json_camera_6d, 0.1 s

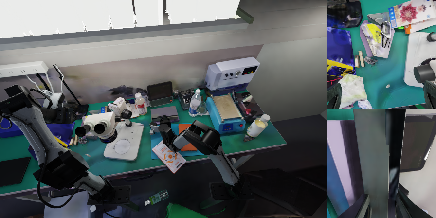R 7 64 985, -9 -64 76, -6 -76 -65, 30. L -459 40 678, -2 16 99, 100 -3 2, 98. Camera 862, -2 -62 -78
{"right": {"position": [0.007, 0.064, 0.985], "rotation": [-0.994, 0.106, -0.027, -0.063, -0.757, -0.650], "gripper": 0.030}, "left": {"position": [-0.459, 0.040, 0.678], "rotation": [-0.036, -0.986, 0.160, 0.999, -0.033, 0.023], "gripper": 0.098}}

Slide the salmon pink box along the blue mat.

{"right": {"position": [0.007, 0.061, 0.963], "rotation": [-0.995, 0.098, -0.016, -0.063, -0.746, -0.663], "gripper": 0.020}, "left": {"position": [-0.459, 0.040, 0.677], "rotation": [-0.036, -0.986, 0.160, 0.999, -0.033, 0.022], "gripper": 0.098}}
